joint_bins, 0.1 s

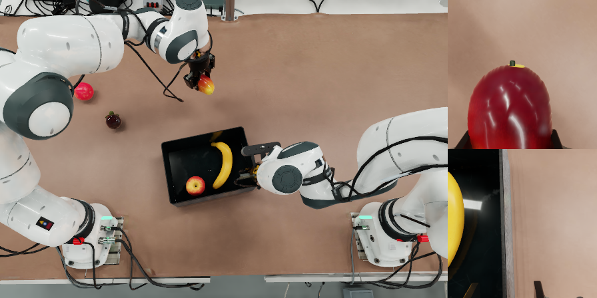R joints 79 7 -9 -145 -49 159 106, 173 -66 82, 34 11 -94, 18 -98 -5, 50. L joints -27 24 -13 -104 5 128 -91, 503 125 156, -2 -3 -100, 76 -65 0, 64. Camera -95 51 1028, 35 -1 -94, -1 -100 1

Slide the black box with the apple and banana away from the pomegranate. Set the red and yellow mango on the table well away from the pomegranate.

130 116 130 127 141 118 117 141 128 128 128 128 128 128 128 69
